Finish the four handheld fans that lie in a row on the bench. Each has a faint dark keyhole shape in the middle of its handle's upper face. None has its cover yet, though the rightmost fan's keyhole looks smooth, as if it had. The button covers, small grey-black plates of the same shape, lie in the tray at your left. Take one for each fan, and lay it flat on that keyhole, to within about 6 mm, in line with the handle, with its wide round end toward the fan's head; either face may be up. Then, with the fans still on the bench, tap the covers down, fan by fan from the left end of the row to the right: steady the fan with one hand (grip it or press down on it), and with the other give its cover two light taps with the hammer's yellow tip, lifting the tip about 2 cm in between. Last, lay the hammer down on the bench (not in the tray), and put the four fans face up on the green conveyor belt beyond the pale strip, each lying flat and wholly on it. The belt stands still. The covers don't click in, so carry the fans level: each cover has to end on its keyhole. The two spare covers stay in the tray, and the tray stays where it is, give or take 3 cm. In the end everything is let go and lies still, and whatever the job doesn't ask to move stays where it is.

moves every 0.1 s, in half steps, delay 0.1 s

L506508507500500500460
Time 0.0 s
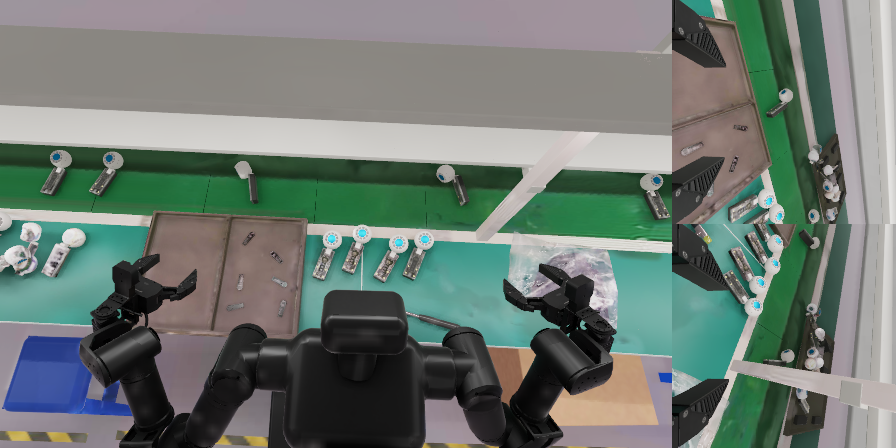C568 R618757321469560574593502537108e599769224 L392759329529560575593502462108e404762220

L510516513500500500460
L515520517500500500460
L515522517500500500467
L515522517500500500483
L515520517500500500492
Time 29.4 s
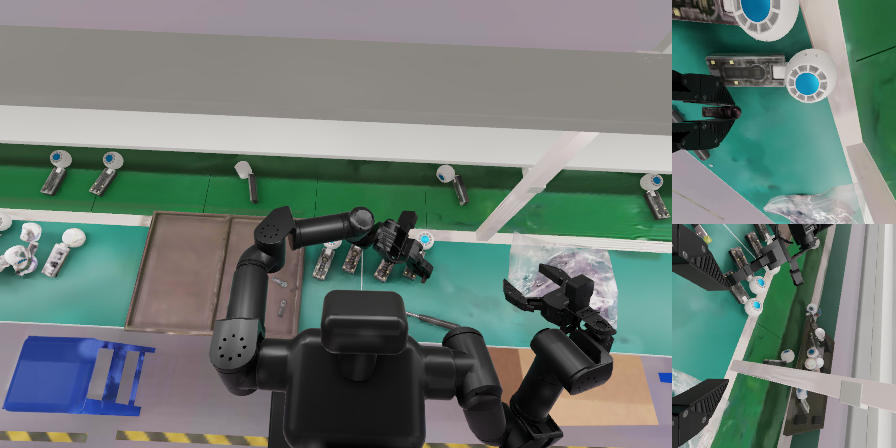C568 R618757321469560574593502537108e599769224 L571810331553581475573441465018e455740328

L503504499
L503504499
L503506499
L503506499
L501504498
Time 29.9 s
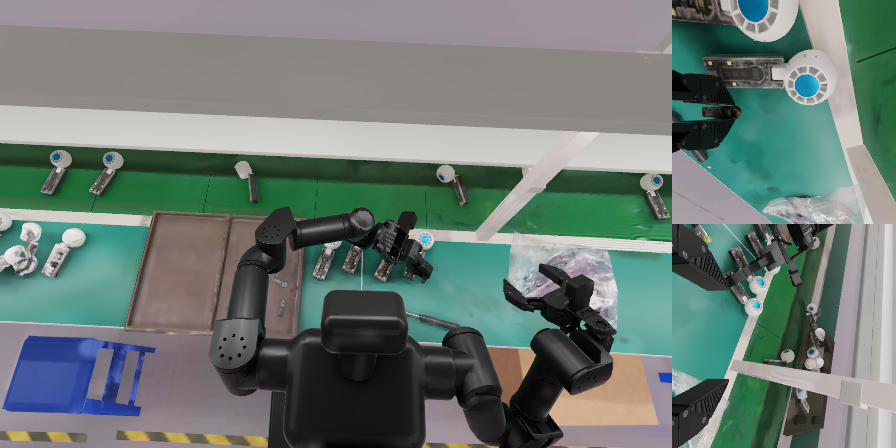C568 R618757321469560574593502537108e599769224 L571812331553581475573441465018e455741328

Le500512496
Le500512496
L504498502
L502498505
hold
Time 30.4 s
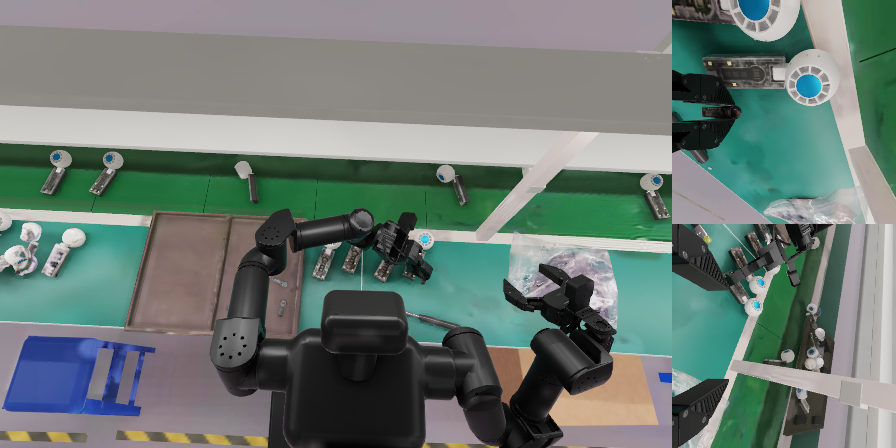C568 R618757321469560574593502537108e599769224 L571812331553581475573441465018e455742327

hold
hold
hold
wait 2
L494498510
L488498519
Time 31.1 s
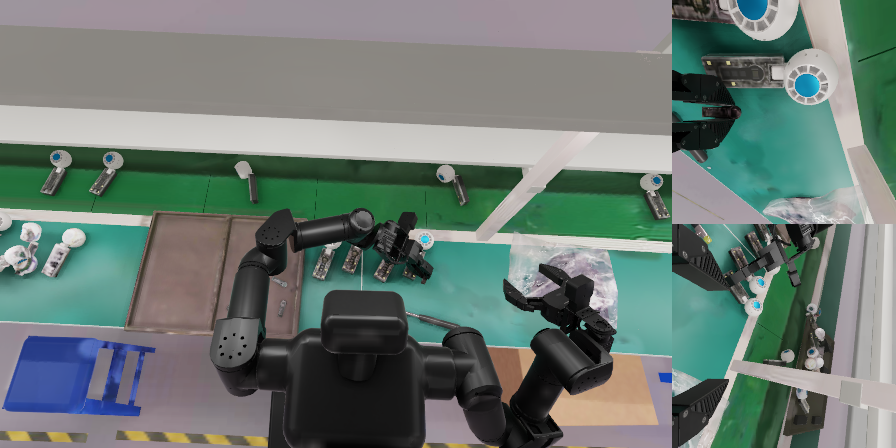C568 R618757321469560574593502537108e599769224 L571812331553581474573441465018e455742328

L485496526
L485498526
L487498525
L489498521
L488498519
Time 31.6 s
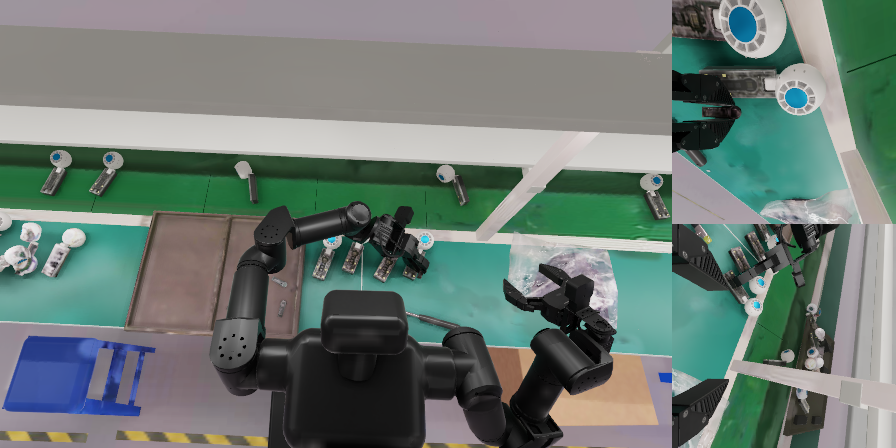C568 R618757321469560574593502537108e599769224 L568811336553581474573441465018e455741328

L492500514
L492500514
L493500512
L493502512
L493502512
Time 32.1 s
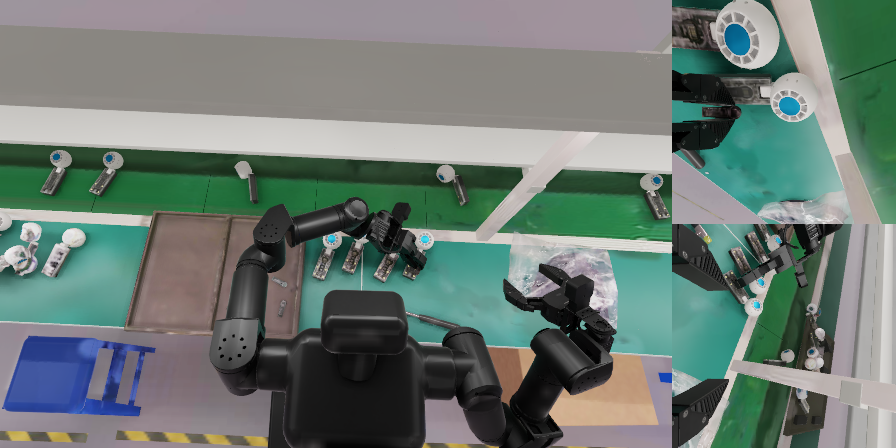C568 R618757321469560574593502537108e599769224 L566811339553581475573441465018e455740329

L494502510
L494502510
L494502508
L495502507
L495502507
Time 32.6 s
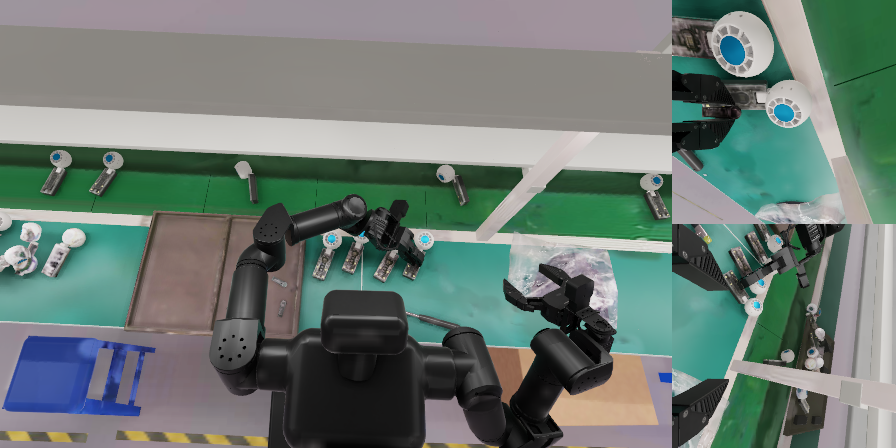C568 R618757321469560574593502537108e599769224 L565811341553581475573441465018e455739329

L495502507
L496502505
L497502503
L497502503
L496502505
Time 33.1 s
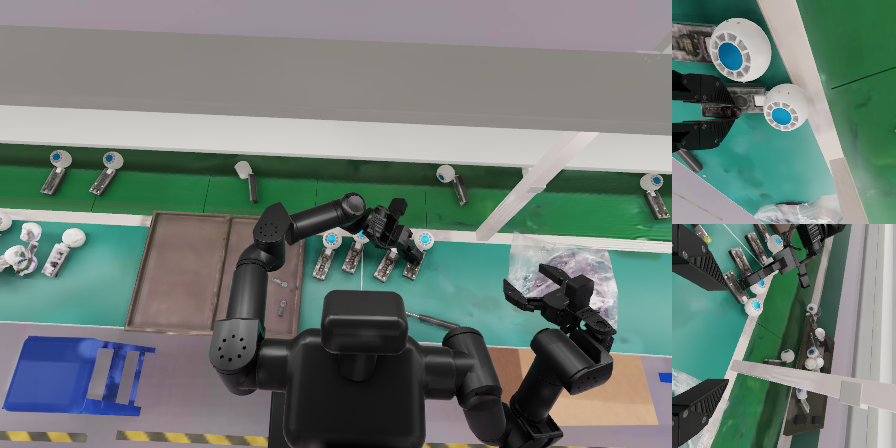C568 R618757321469560574593502537108e599769224 L564811343553581475573441465018e455739329

L496504505
L496504505
L497502503
L497502503
L497502503
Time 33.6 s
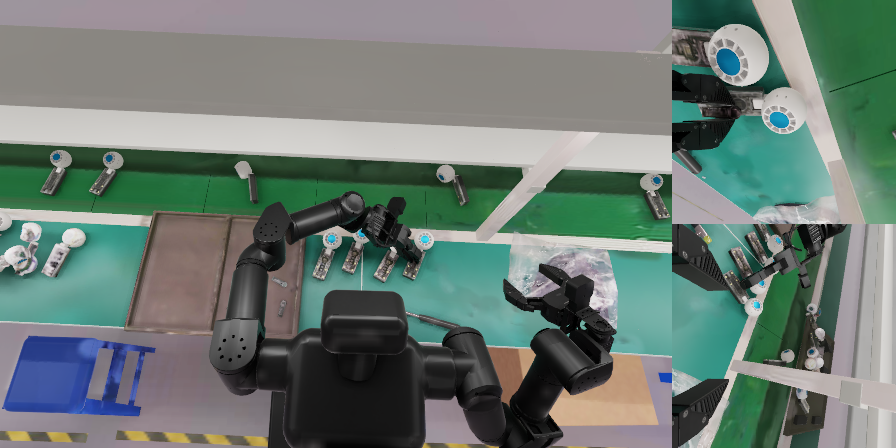C568 R618757321469560574593502537108e599769224 L563811344553581475573441465018e455738329

L497502503
hold
hold
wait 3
L499502502
L499504502
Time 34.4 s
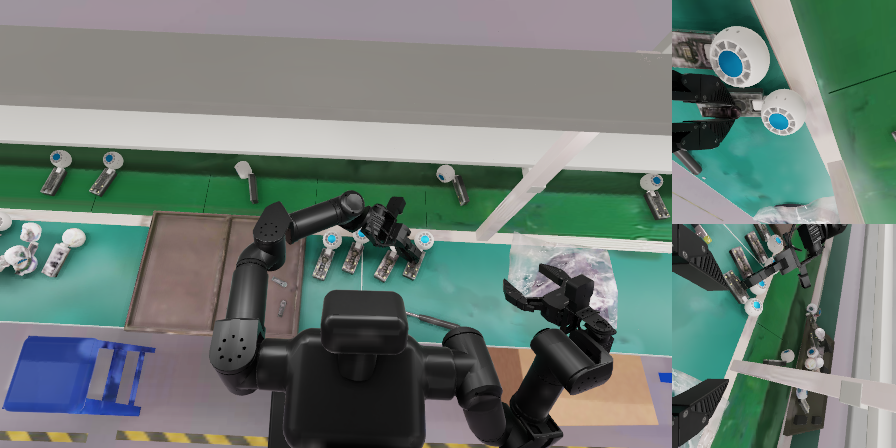C568 R618757321469560574593502537108e599769224 L563812344553581475573441465018e455738329

L497506501
L497506501500502500490
L498504499
L499504502
L499506502
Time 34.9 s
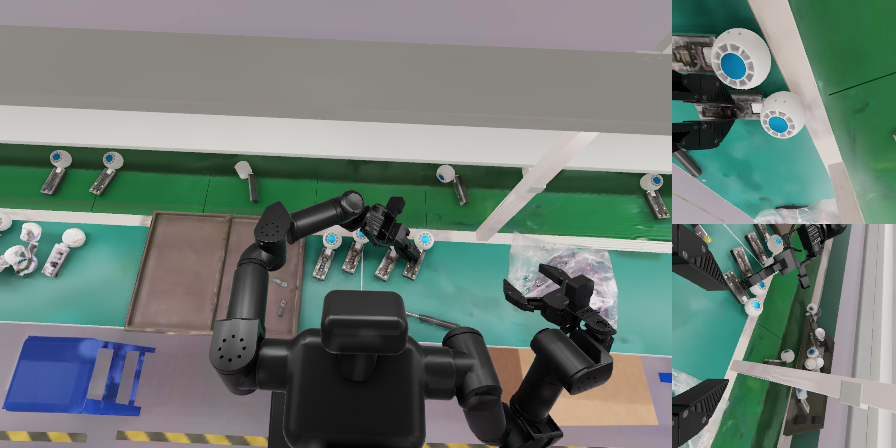C568 R618757321469560574593502537108e599769224 L562813345553581474572441464018e455738329

L498506499
L498506499
L499506497
L498508499
L499508497
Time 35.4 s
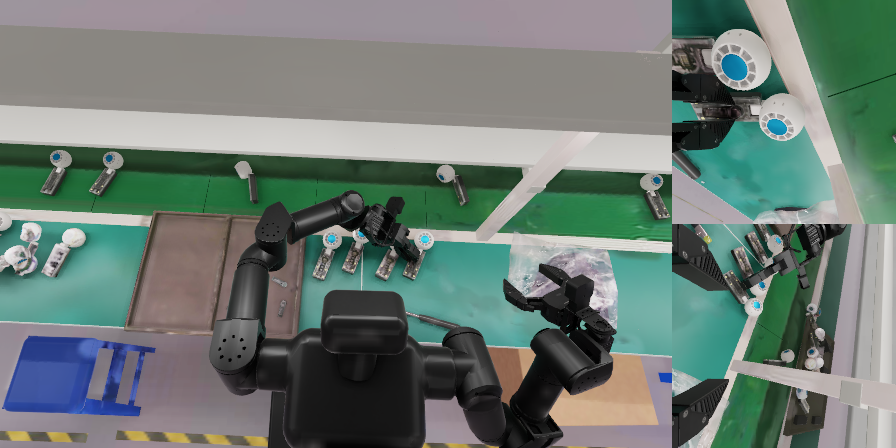C568 R618757321469560574593502537108e599769224 L562814345553581475572441464018e456738329

L499508497
L502508496
L501508498
L501508498
L499508497
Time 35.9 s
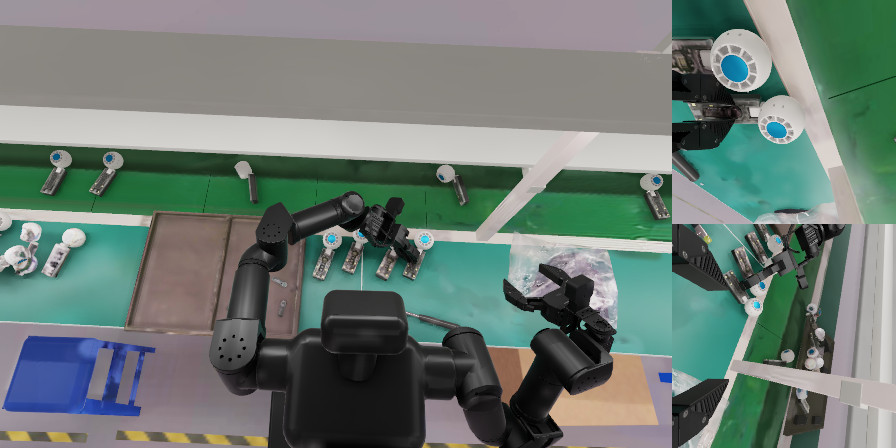C568 R618757321469560574593502537108e599769224 L562815345553581475572441464018e456739329

L499508497
L500500500
hold
hold
hold
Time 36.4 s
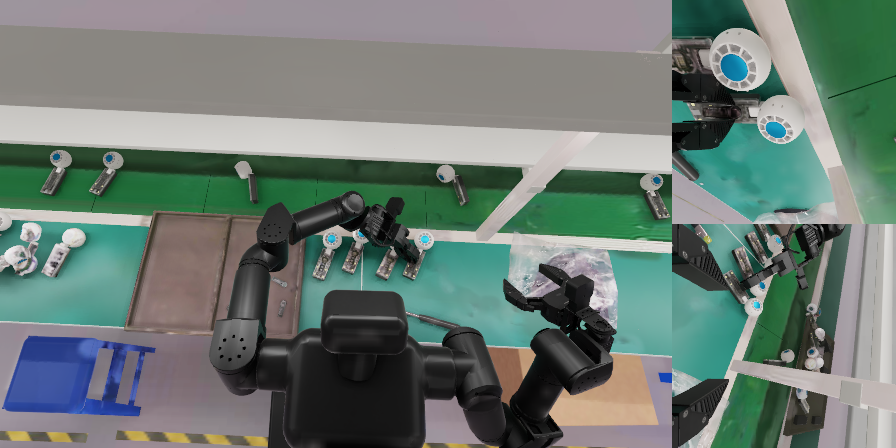C568 R618757321469560574593502537108e599769224 L563815345553581474572441464018e457739329

hold
L500500500500500500514
L500498500501500498507
L500496500500500500505
L497496501
L499484502
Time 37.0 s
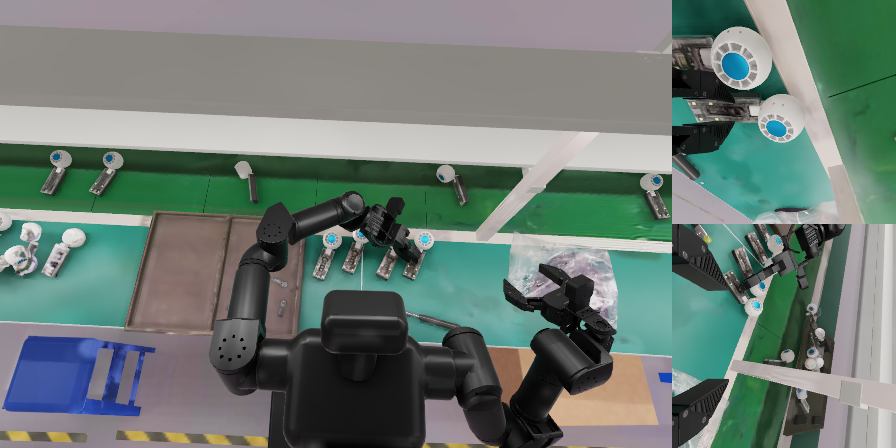C568 R618757321469560574593502537108e599769224 L562815345553581474572441464024e456738329

L502470501
L492452499505498504507
L482442492507496509508
L480454485505498509506
L482474486506500507500
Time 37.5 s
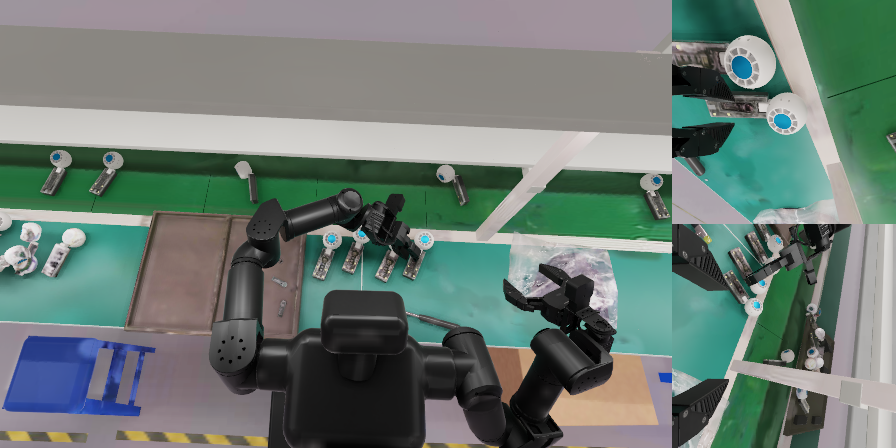C568 R618757321469560574593502537108e599769224 L559806344549584477577446464030e451736330

L479484487504498506500e472506499
L477484486504498506500e473508497
L481484483502498505500
L490488487
L487494490501500503500
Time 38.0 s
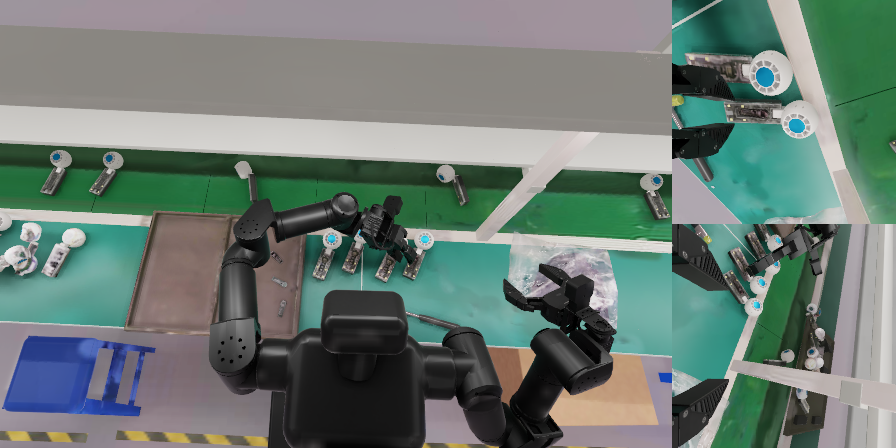C568 R618757321469560574593502537108e599769224 L554803341543588481580453463031e444735330

L478496491502498505500
L475498487504498506500
L476498484504498506500
L475498483502500505500
L479498487501500503500
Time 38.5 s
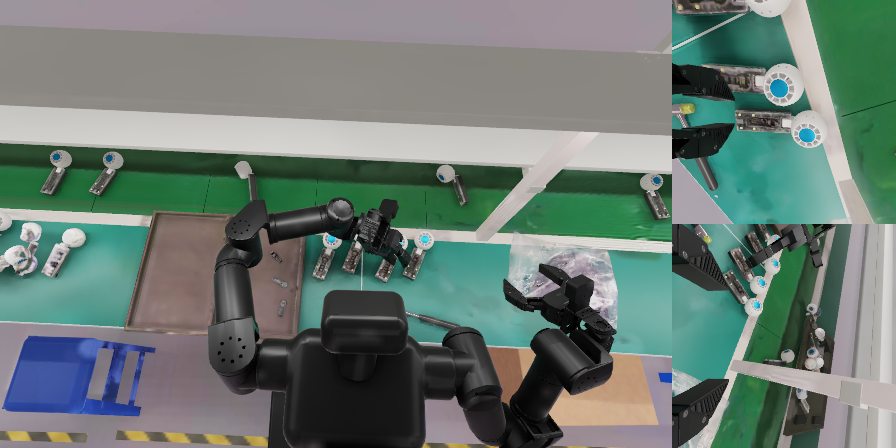C568 R618757321469560574593502537108e599769224 L547803338538591484583459463031e439735330

L480500490502498505500
L477502486502498505500
L476500484502500505500e480514492
L474502485502498505500e480516492
L479500483502498505500
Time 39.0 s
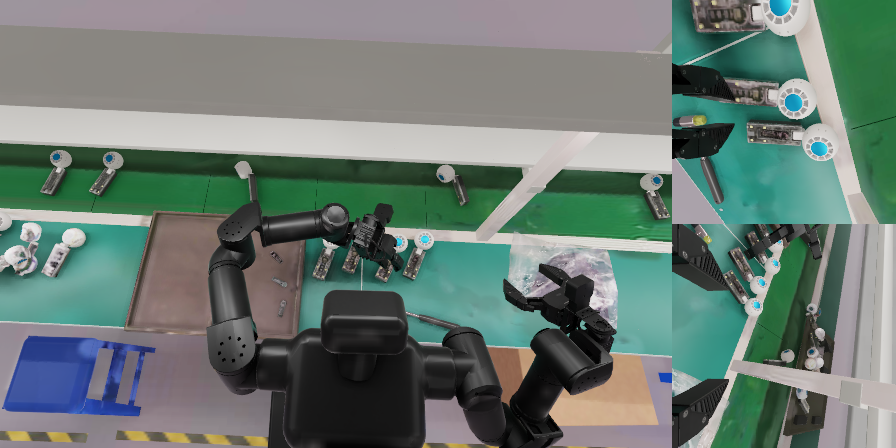C568 R618757321469560574593502537108e599769224 L542803335533593486586464463031e435736329

L476500486502498505500
L475500483502498505500
L477502486
L481502483502500505500
L476504486501498507500
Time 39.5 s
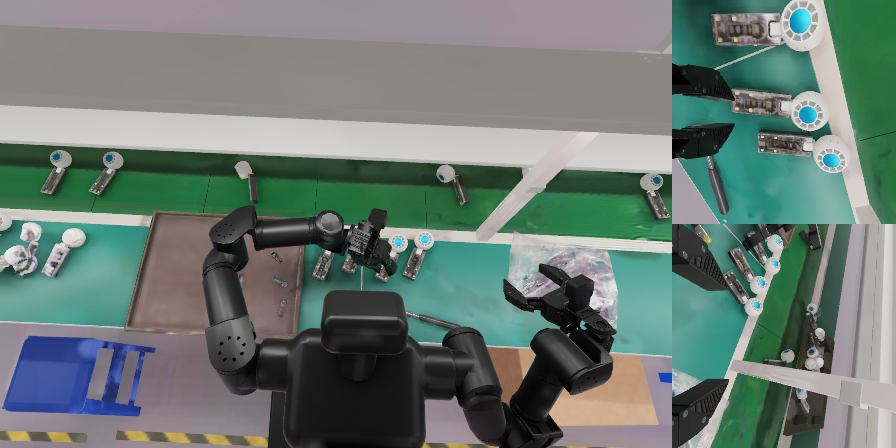C568 R618757321469560574593502537108e599769224 L535804332528595489589470464031e429737328

L475502483502498505500
L474504485502498505500
L475504483502500505500
L474504485501500507500
L474504485501498507500
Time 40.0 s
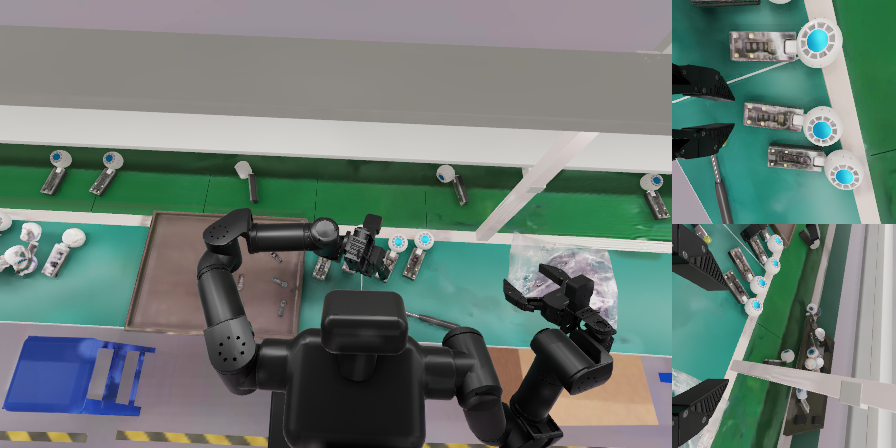C568 R618757321469560574593502537108e599769224 L528805329522597492590476465031e426736327

L475502483502498505500
L475502483502498505500e483482499
L475504483502498505500e486478503
L473502487504500506500
L473502487503500508500
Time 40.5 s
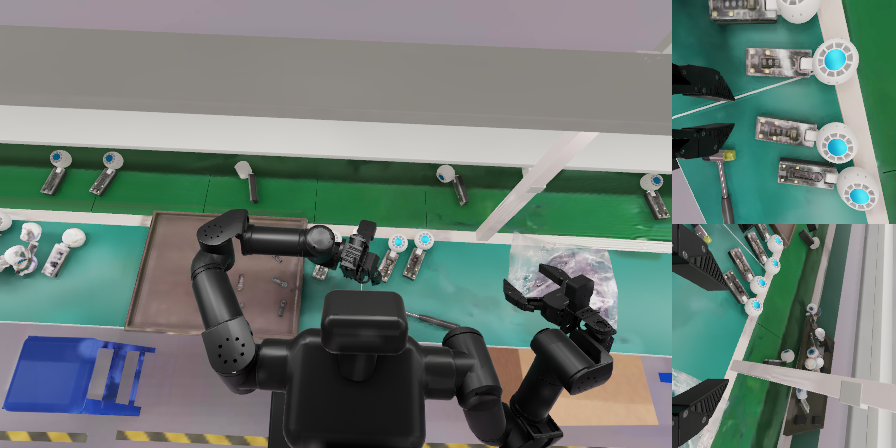C568 R618757321469560574593502537108e599769224 L522806325517598494592482466031e422734327

L476502486501498507500
L476500486502498505500
L474502485502498505500e486474503
L474502485502498505500e490468504
L473502487504500506500
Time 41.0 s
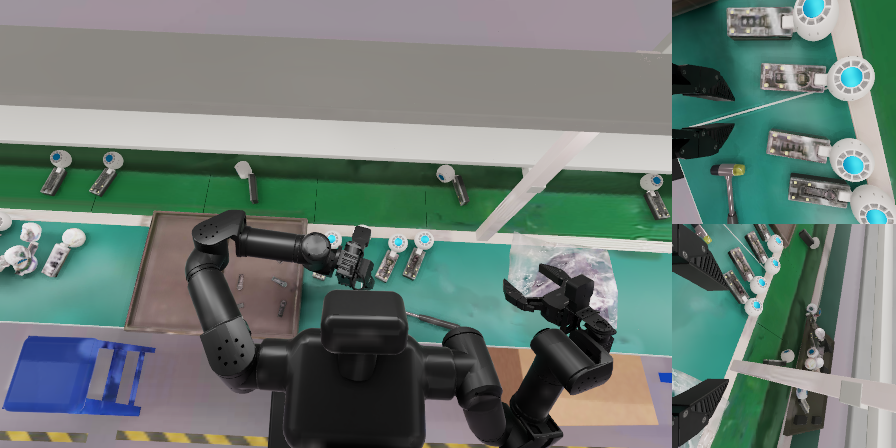C568 R618757321469560574593502537108e599769224 L516806322511599496594488467031e420732326

L474502485501500507500
L474502485501498507500
L475502487502498505500e492474503
L474502485502498505500e494468504
L473500487504498506500
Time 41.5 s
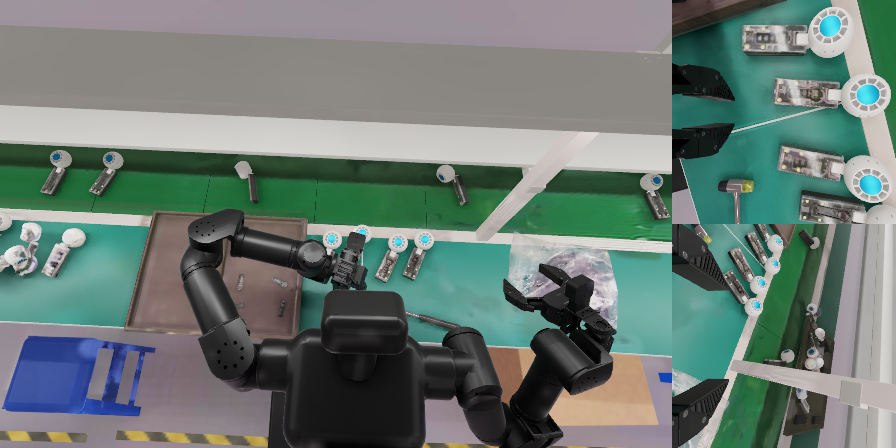C568 R618757321469560574593502537108e599769224 L508807318505600499595495468031e417727326

L472502484501498507500
L474502485501500507500
L476502486e491472501
L476502486500498500500e486466498
L472502489
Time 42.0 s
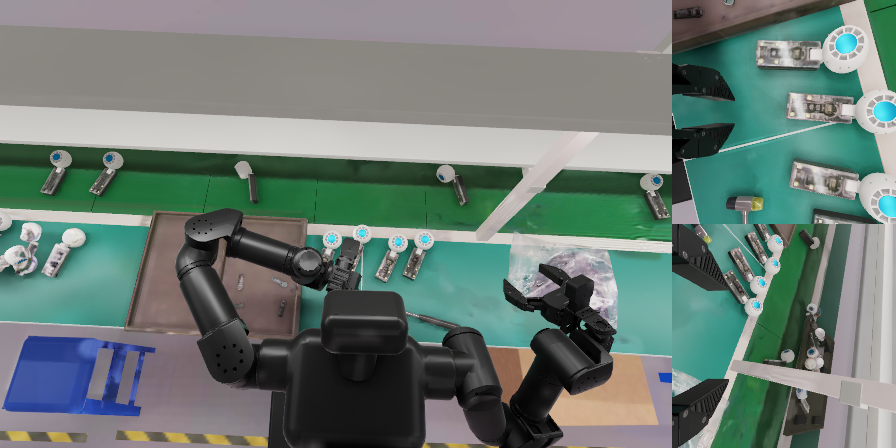C568 R618757321469560574593502537108e599769224 L502808315500600500595500469031e415723326

L474502485
L475502483501498498500
L476502484e480480492
L475502481e483476493
L473500487500498500500
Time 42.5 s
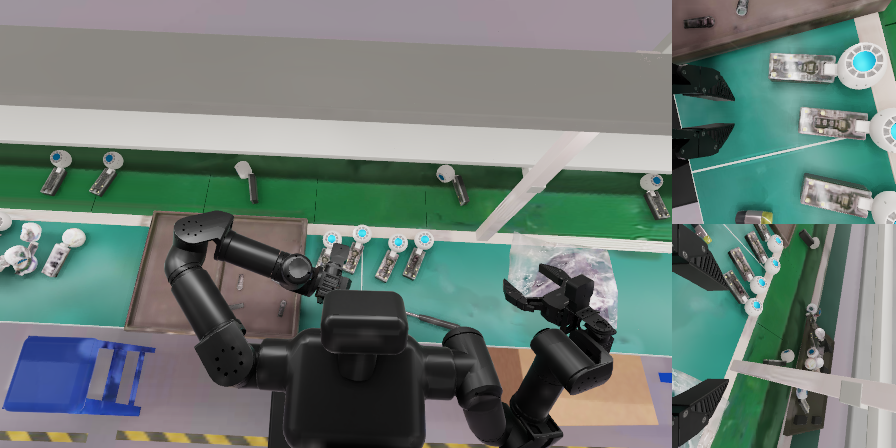C568 R618757321469560574593502537108e599769224 L495809311500600500595500470031e409720323

L476502486
L476502484
L476502484501498498500
L476502484e479486487
L475502483498498499500e481484488
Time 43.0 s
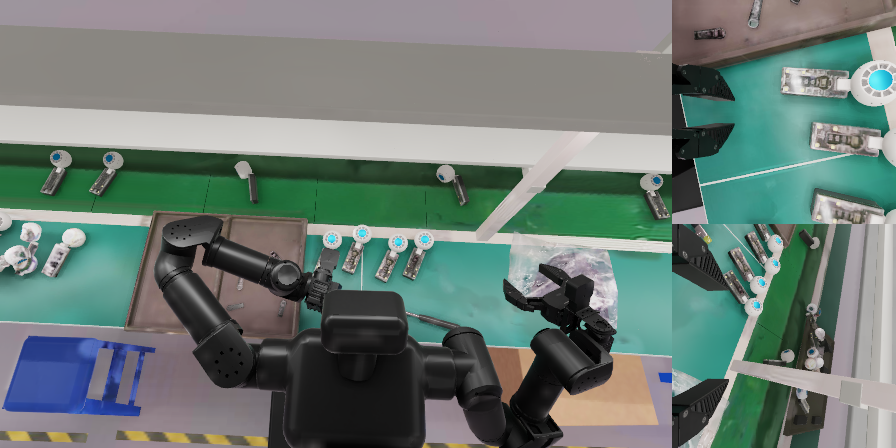C568 R618757321469560574593502537108e599769224 L488810308500600501596500472031e403719320

L473502487
L476502486
L477502482500498500500
L479502483
L476502484498498499500
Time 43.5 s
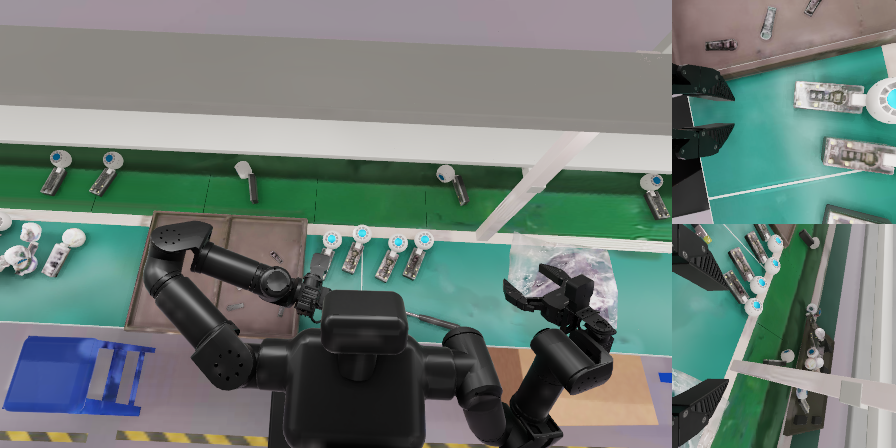C568 R618757321469560574593502537108e599769224 L482811305500600501596500473031e398717315

L475502483
L476500484501498498500
L477500482
L475502483498498499500
L474502485
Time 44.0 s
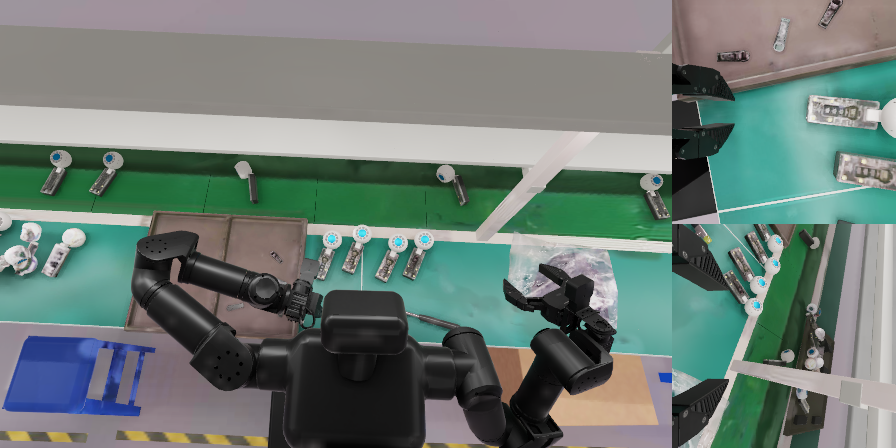C568 R618757321469560574593502537108e599769224 L476811301500600500597500474031e392718310

L477502486501498498500
L489500489
L490500487e490494487
L487500490e486494481
L483500489498498499500
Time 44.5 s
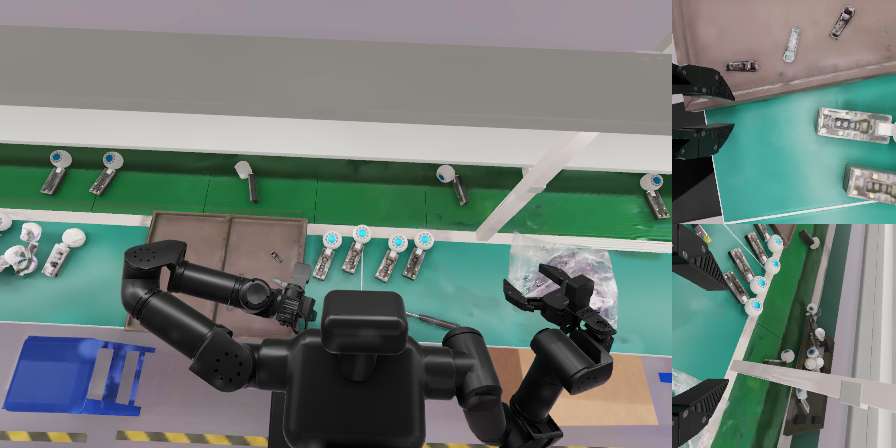C568 R618757321469560574593502537108e599769224 L471812299500600501597500475031e386718303

L487500488
L489500491
L490500492
L492500492
L492498492501498498500
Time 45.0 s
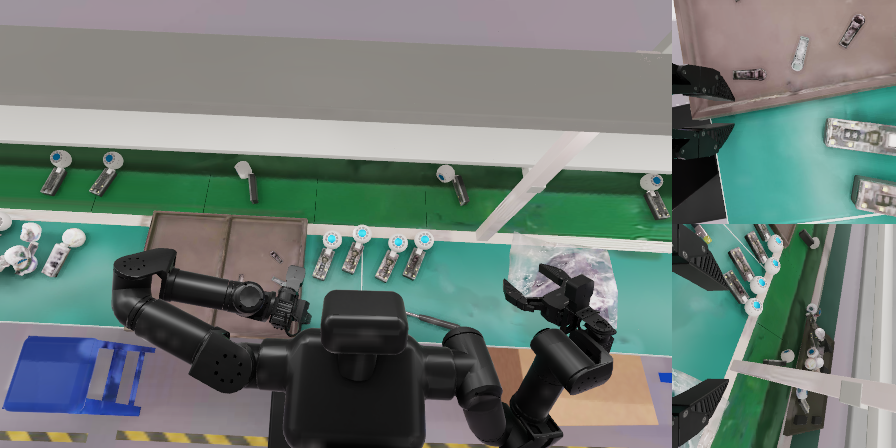C568 R618757321469560574593502537108e599769224 L467813297500600500597500476031e383718298

L492498492
L494500493
L496500494
L495498496
L495498496
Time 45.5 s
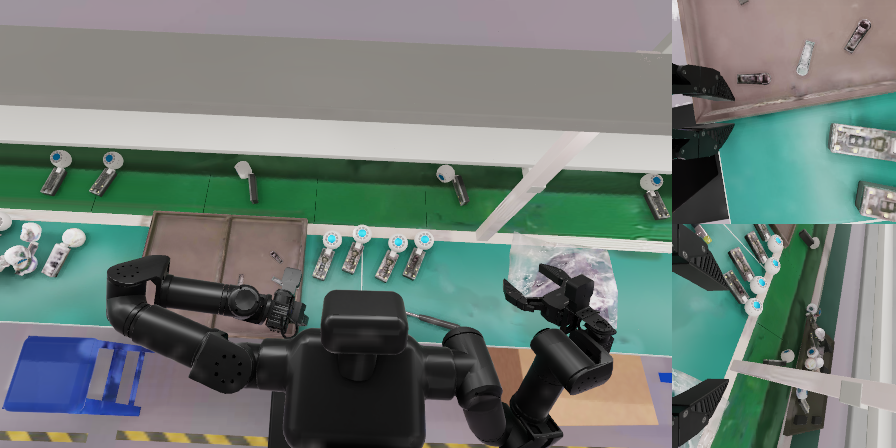C568 R618757321469560574593502537108e599769224 L464813295500600500597500477031e380718293

L497498497
L497498497
L497498497
L497500497
L497500497
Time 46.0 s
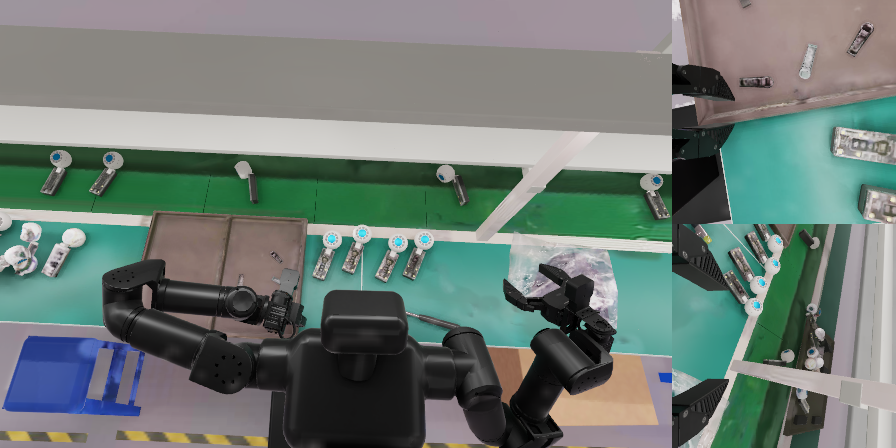C568 R618757321469560574593502537108e599769224 L463813295500600500597500477031e379719291

L497498497
L497498497
L497498497500498500500
L497498497
L499500497
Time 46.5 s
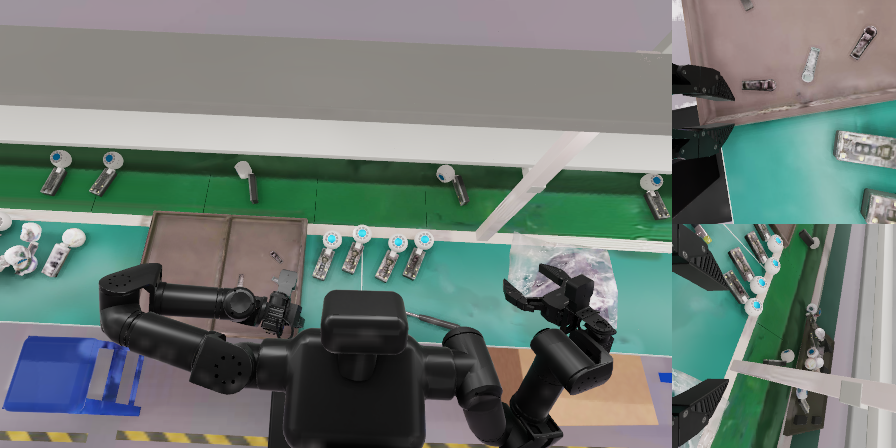C568 R618757321469560574593502537108e599769224 L462813294500600500597500477031e378719288

L499500497
hold
hold
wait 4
L496498509
L491498518
